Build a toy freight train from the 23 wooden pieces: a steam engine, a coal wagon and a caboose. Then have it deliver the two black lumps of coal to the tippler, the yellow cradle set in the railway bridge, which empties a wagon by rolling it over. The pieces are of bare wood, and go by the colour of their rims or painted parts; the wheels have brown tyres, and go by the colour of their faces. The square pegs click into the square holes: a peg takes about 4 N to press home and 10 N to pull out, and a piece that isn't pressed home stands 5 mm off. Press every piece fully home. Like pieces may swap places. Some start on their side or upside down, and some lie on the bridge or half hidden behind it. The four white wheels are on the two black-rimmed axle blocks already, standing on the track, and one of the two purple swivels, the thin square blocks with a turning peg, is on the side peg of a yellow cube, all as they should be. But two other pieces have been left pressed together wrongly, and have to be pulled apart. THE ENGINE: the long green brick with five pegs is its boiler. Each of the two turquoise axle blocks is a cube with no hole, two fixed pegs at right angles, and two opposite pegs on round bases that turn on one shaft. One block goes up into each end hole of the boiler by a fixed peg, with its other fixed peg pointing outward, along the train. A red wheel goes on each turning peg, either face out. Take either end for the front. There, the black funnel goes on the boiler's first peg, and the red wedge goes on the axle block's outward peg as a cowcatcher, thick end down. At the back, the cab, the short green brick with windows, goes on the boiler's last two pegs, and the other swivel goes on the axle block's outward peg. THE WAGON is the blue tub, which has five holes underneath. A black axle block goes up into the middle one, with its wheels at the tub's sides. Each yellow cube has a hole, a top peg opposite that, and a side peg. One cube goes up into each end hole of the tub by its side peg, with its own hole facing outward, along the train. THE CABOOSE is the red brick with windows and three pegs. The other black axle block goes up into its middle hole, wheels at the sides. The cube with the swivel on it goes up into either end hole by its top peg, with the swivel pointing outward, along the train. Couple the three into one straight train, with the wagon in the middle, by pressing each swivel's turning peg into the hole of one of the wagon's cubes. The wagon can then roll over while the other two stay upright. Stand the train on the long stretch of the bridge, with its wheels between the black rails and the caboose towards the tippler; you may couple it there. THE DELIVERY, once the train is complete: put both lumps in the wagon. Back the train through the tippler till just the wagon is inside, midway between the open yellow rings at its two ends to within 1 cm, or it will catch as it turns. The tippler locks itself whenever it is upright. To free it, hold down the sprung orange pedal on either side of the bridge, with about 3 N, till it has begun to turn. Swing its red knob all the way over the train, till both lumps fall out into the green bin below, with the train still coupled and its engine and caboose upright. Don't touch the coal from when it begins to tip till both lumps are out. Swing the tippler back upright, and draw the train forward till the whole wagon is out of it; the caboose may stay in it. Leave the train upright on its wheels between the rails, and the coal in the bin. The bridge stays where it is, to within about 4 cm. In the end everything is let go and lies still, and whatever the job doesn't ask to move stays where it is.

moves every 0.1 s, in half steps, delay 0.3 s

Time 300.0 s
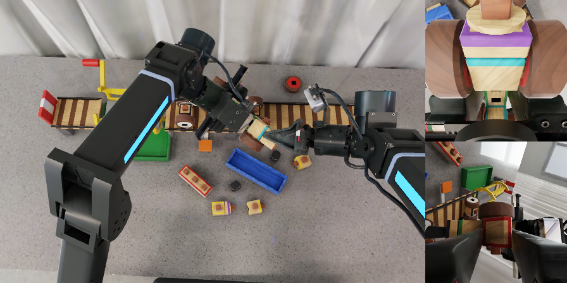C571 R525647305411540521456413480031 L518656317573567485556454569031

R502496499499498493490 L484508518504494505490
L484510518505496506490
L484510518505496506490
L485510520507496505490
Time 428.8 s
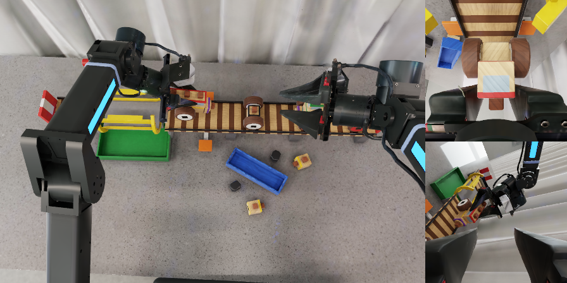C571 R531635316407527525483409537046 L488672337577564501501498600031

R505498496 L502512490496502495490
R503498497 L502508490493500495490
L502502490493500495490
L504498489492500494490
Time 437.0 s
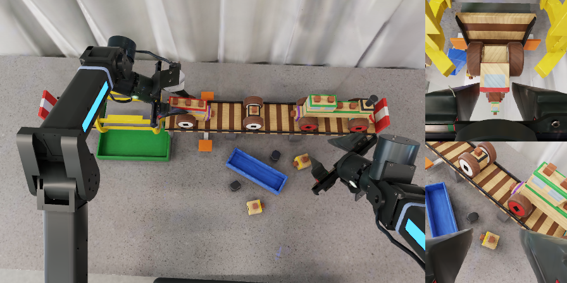C571 R559673305468575558578486561057 L482677336577564499501500600045

R520558493483526501500 L501484502
R519548495487522500500 L500482503
R516542497487520500500 L498482501
R515542496487520500500 L499486498
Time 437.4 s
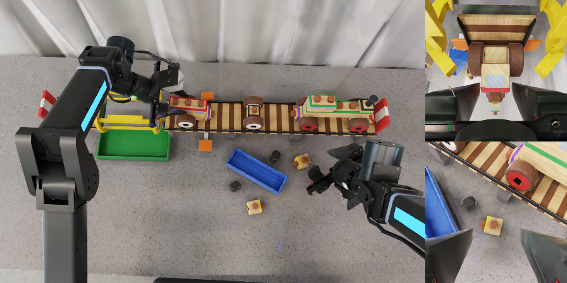C571 R562685303475581553586494550057 L481677336577564499501501600045

R513532497492516499500 L500486500
R509526498493512498500 L500486500
R506522501494510499500 L500484500
R506520501494508499500 L499484498
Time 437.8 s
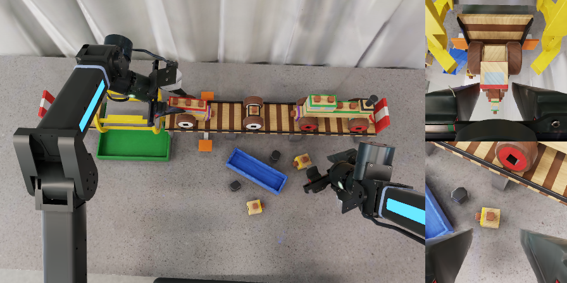C571 R564692303479584549590498543057 L480676336577564499500500600045

R506520498496508498500 L499484498
R506520498496508498500 L500484500
R504520499496508498500 L500484500
R504518499496506498500 L500482500
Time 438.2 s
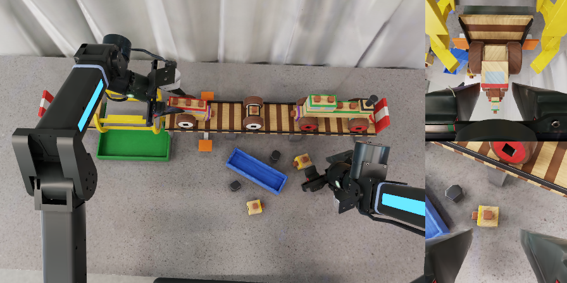C571 R565696304480586548592499539057 L479675336577564499501500600045

R505512496496506498500 L501484502
R505508493496504498500 L501484502
R503506495 L504486502
R503506495 L504488499
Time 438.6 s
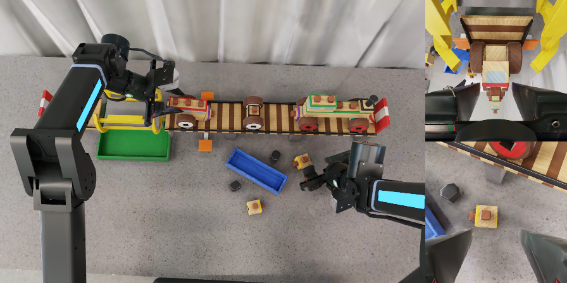C571 R565699304481586547593500538057 L479675336577564499501501600045

R504506492 L504488499
R504506492 L504490499
R504506492 L503492500
R502502496 L502494499
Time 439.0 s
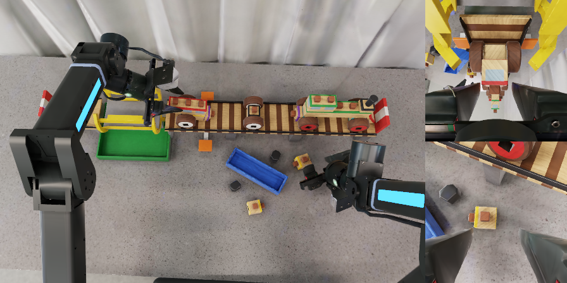C571 R565699304481586547593500537057 L479674336577564499501500600045

hold
hold
hold
hold
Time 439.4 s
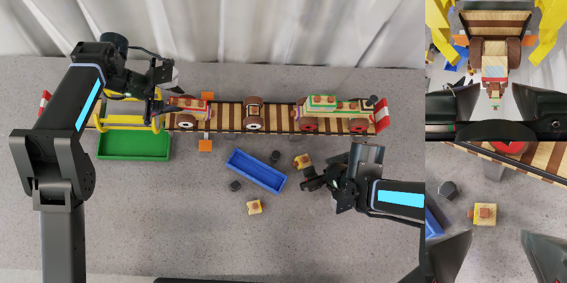C571 R565699303482587546593500536057 L479673336578562500501500600045

hold
R483506501502504499500
R464512501
R464522509501504502500
R477526516
R487526519
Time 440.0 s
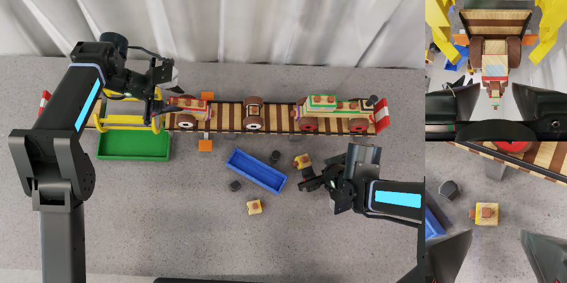C571 R564700303483587546593499535057 L479673336578562500501500600045

R490518516
R493514514
R496514511
R496514511
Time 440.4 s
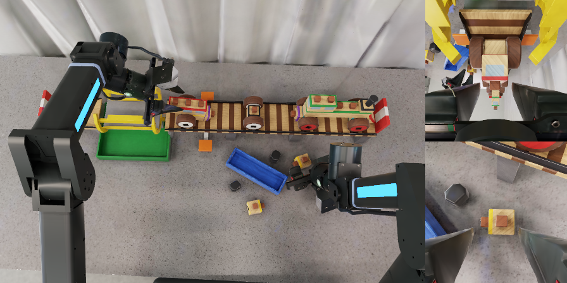C571 R558705305483587546594500534057 L479673336578562499501500600045

R498512510
R498512510
R498512510
R498510510
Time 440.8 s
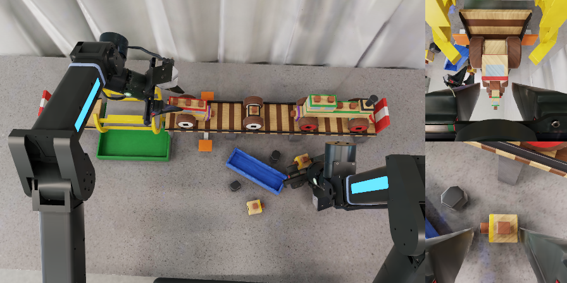C571 R558708306484587546594500534057 L479673336578562500501500600045

R499504506
hold
R500500500503502500460
R500500500503502500460
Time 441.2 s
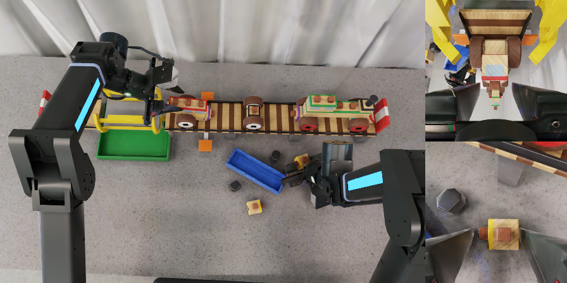C571 R557710308484587546594500534057 L479673336578562500501500600045

R500500503502500499460
R500500503500500500460
R500500500500500500460
R500502497500500500460
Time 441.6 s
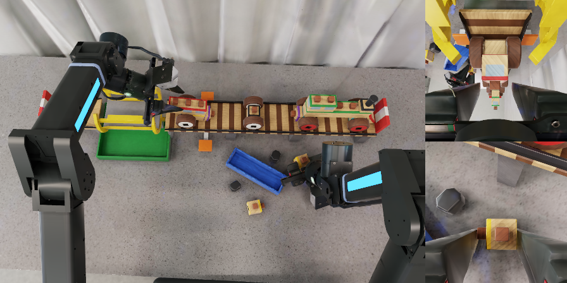C571 R557710308484587547594499533043 L479673336578562500501500600045

hold
hold
hold
hold
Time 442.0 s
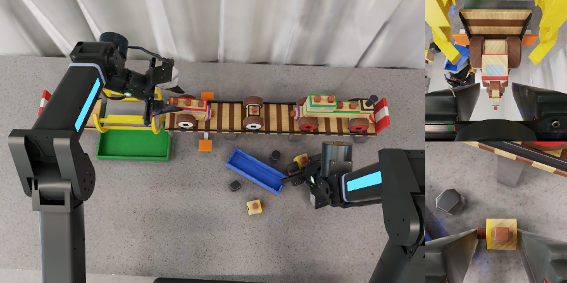C571 R557710308484587547594499533043 L479673336578562500501500600045

R500480500
R502460499499500498490
R507456496496498493490
R515464493494496487490
R526486481491492476490
R531498477489488468490
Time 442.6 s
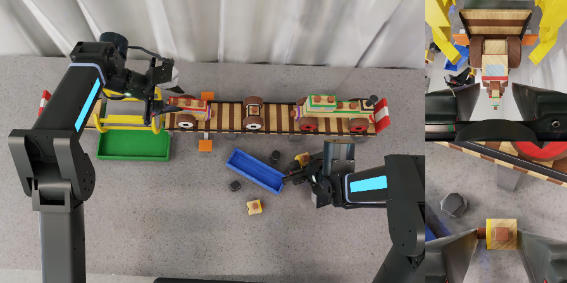C571 R557707308484587547594499533043 L479673336578562500501500600045

R538506474486484462490
R541504474485484460490
R544502474482482460490
R541500474482482460490
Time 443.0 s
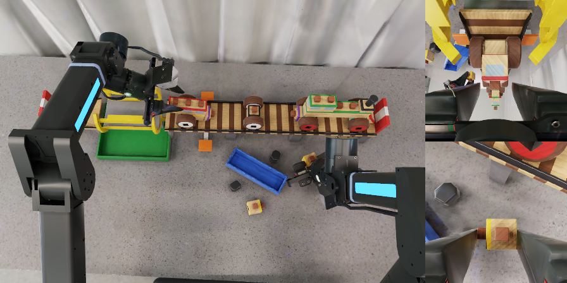C571 R561703306493590543592489537043 L479673336578562500501500600045

R542496473481480461490
R542494473481480461490
R542490473479480463490
R541488471478480461490
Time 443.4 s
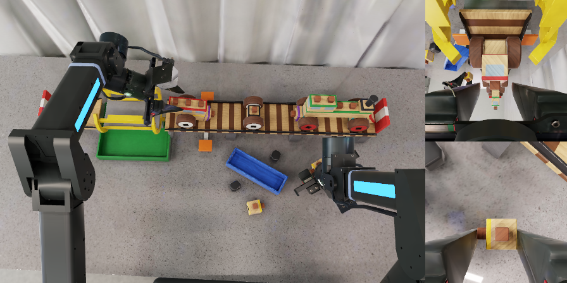C571 R568704301511593534584473548043 L479673336578562500501500600045

R542486473477478462490
R542484473477478462490
R541488474475478464490
R539490475475480464490
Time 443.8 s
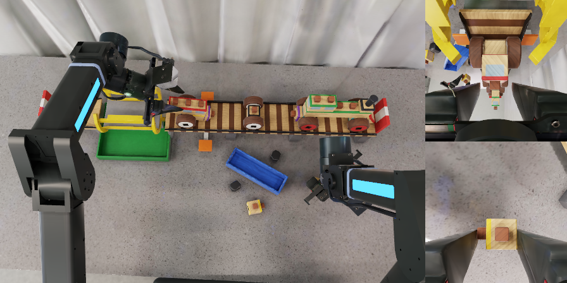C571 R576704297528593525570462561043 L479673336578562500501500600045

R538496474472480463490
R538498474471478465490
R536496475469478466490
R536494478469478466490
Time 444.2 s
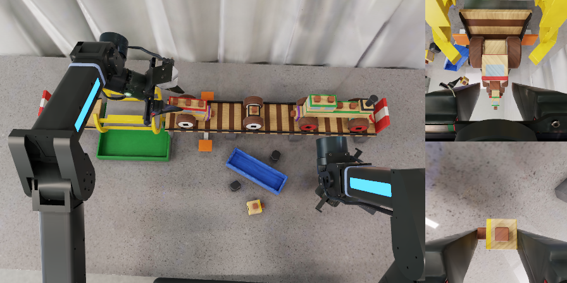C571 R583702292546587517551458575043 L479673336578562500501500600045

R535492476469478466490
R533490478469478466490
R532488479469480466490
R530486480468480467490
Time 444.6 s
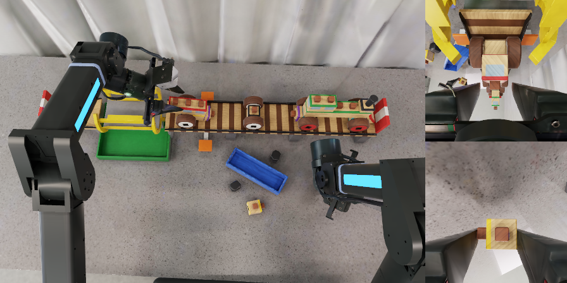C571 R589702288560579509533464587043 L479673336578562500501500600045

R529484481469480469490
R527484483469482469490
R524484485470482470490
R521482488470484473490
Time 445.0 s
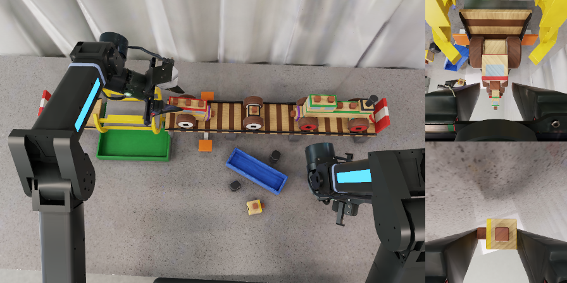C571 R594701285573568505516476596043 L479673336578562500501500600045

R518488490475486476490
R516496492478488479490
R512504493484492484490
R509506498491494489490
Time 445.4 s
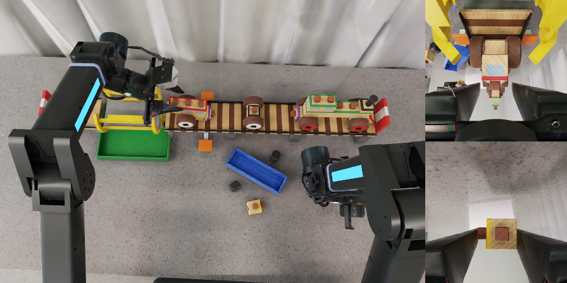C571 R598699283581559502505489599043 L479673336578562500501500600045

R504506499495496494490
R504506499495498494490
R504508499496498493490
R504504499498498494490
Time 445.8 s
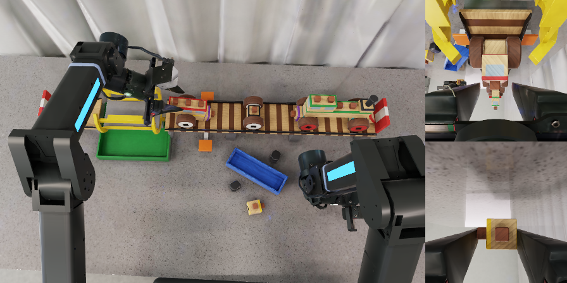C571 R599701282585552501499498600043 L479673336578562500501500600045

R504498499
R503494500
R503494497
R503494497
